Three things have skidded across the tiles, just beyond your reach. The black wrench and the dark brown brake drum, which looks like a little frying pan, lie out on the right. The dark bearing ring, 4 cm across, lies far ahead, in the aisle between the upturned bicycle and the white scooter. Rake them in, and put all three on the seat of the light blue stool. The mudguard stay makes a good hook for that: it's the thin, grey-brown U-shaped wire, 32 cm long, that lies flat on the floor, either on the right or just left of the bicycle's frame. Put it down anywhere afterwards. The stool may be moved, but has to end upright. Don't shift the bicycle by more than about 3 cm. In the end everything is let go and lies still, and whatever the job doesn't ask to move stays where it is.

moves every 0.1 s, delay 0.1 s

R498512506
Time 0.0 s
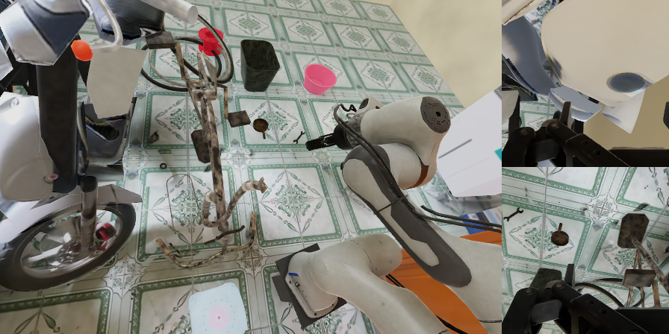C559 R579636357484589542408502462088e618587214 L302599246484589542407500464087e416569161

R495523511499501500500
R491545523499503500495
R488563533499505500495
R488577540498506499490
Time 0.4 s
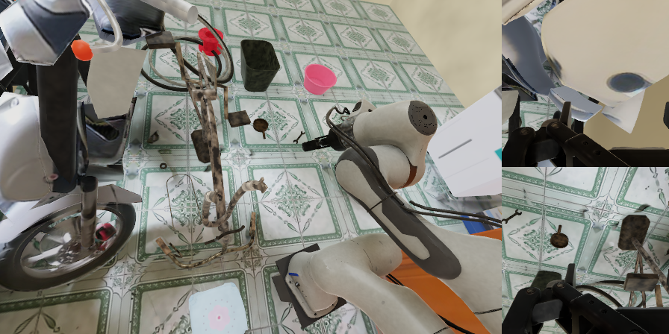C559 R577645361484589542407501463083e616582220 L302599246484589542407500464087e416569161

R489583544497507499494
R493586546497507498489
R497586548497508498493
R502588549497508498487
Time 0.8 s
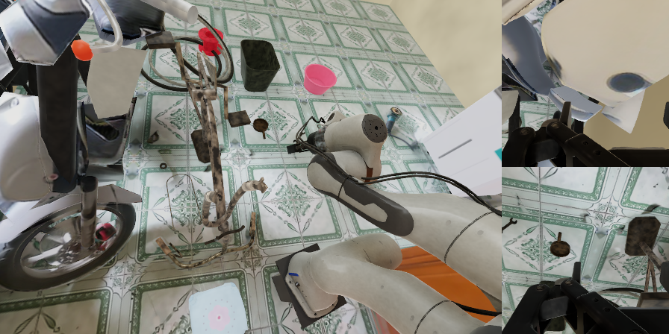C559 R574669372486590541405500469071e609569241 L302599246484589542407500464087e416569161

R506589549497508498492
R510588550497508498487
R513588551497507498493
R517589550497506499489
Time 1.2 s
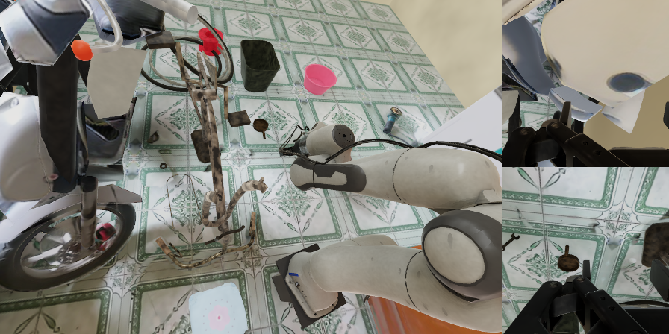C559 R576694382491591539403500477056e599563275 L302599246484589542407500464087e416569161

R519590549497504499493
R522591547498502500489
R524591545499501500493
R526591542499498501489
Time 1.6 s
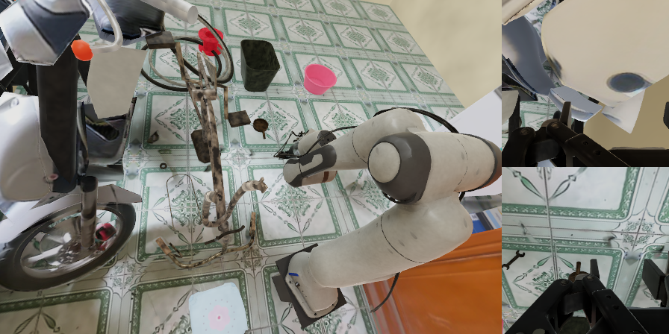C559 R583719393494593536402501481043e596572308 L302599246484589542407500464087e416569161

R528591539499495501493
R530590537500492501489
R532589536501491501493
R531589534501490501493
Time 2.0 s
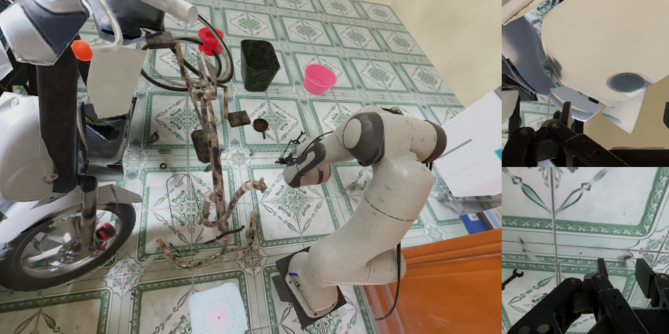C559 R593745400492594533403500476029e601592332 L302599246484589542407500464087e416569161

R529589532501489501500
R525583529502489502500
R521576527502489502500
R514560523503492502500
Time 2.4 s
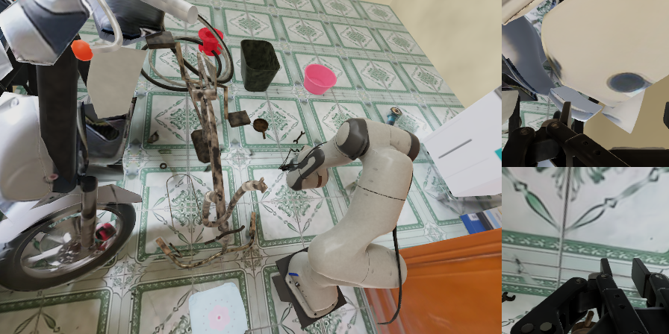C559 R602770405489595529406499467027e611613344 L302599246484589542407500464087e416569161

R509546519503494501500
R503526516503496501500
R499511513503497501500
R498502511503497501500
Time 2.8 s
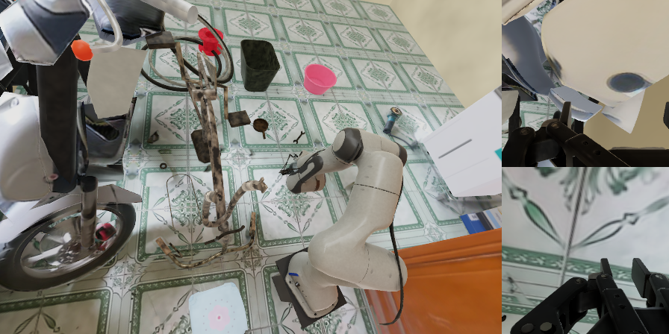C559 R604782408487595530407499464027e617626347 L302599246484589542407500464087e416569161

R499497508503498500500
R501497506502498500500
R501497505
R501498503
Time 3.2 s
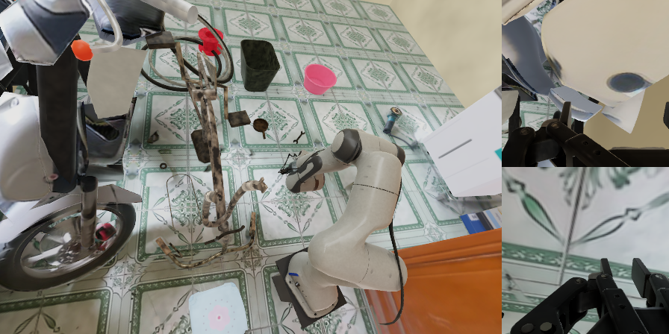C559 R604782409487594531407499463027e617627348 L302599246484589542407500464087e416569161

R500498502
hold
hold
hold
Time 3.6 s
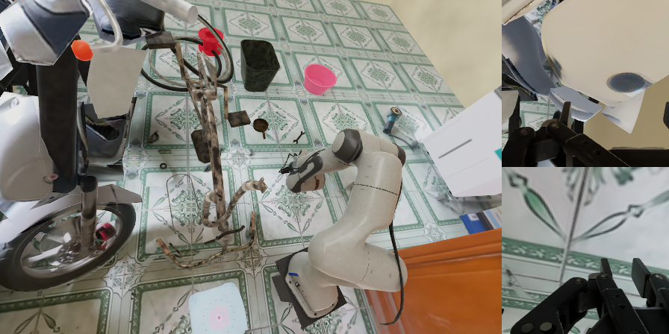C559 R604782410487594531407500462027e617627347 L302599246484589542407500464087e416569161

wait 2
R489502496502494501500
R479503493504488502500
R462506488506479504500
R450509483507472505500
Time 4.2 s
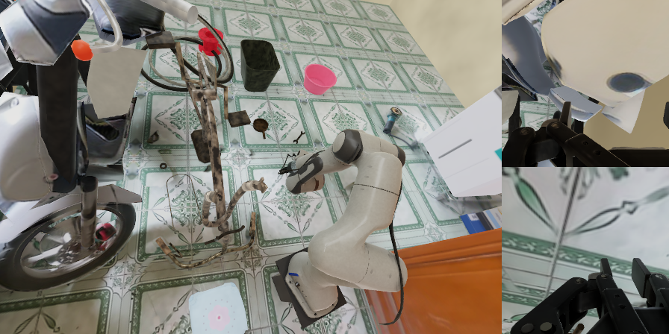C559 R598782409482593533412500452027e619629347 L302599246484589542407500464087e416569161

R442510480507468506500
R439510480508466507500
R438509482507465507500
R438510483507465507500
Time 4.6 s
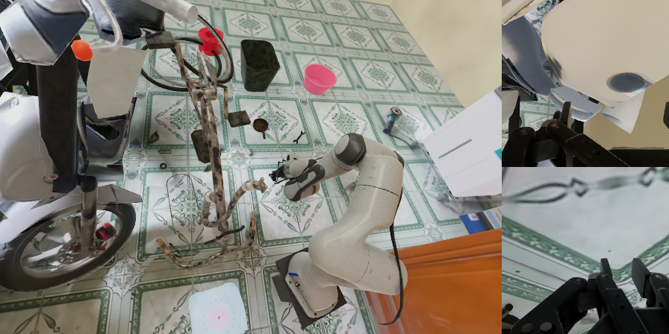C559 R578783402463588530435498424027e625635346 L302599246484589542407500464087e416569161

R437511480504465504500
R435512478502465502500
R431511473500466499500
R427511469499467496500
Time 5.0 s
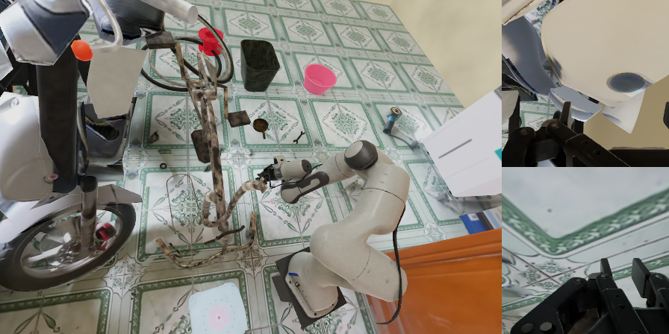C559 R557784395450585516468499405027e631643344 L302599246484589542407500464087e416569161

R426514461499470494500e458507517
R425518454498473491500
R427522449498477490500
R431524447498480489500
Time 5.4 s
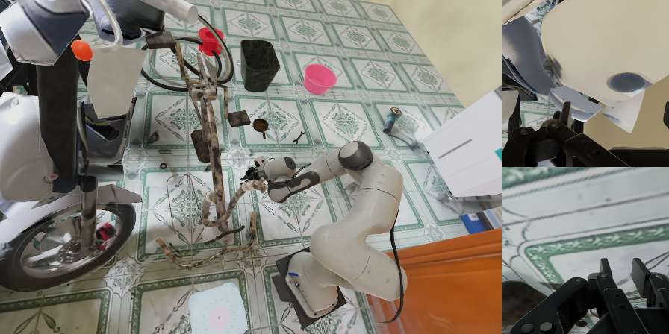C559 R533786382448586502497501400027e622647347 L302599246484589542407500464087e416569161

R436524449499483491500
R440521452500486493500
R442518453500489495500
R441517453500492497500
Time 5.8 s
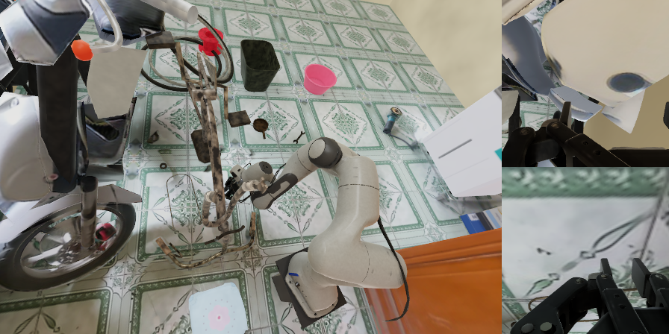C559 R511791365453588492516500401027e598648351 L302599246484589542407500464087e416569161

R440515452499493500500
R438514451499494502500e433514487
R444513455498496504500
R450514459498497504500
